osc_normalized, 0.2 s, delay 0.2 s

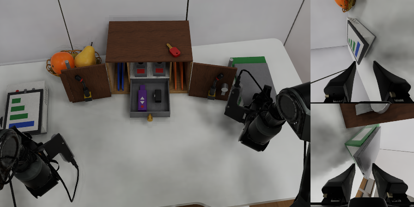R 379 -355 60, 74 -44 -50, 43 -26 86, 45. L 334 339 70, 74 42 -52, -45 -27 -85, 45. Camera -125 36 869, 56 -8 -83, -14 -99 0

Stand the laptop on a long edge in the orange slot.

[0.000, 0.000, 0.000, 0.000, 0.000, 0.000, 0.10, 0.000, 0.000, 0.000, 0.000, 0.000, 0.000, 0.10]
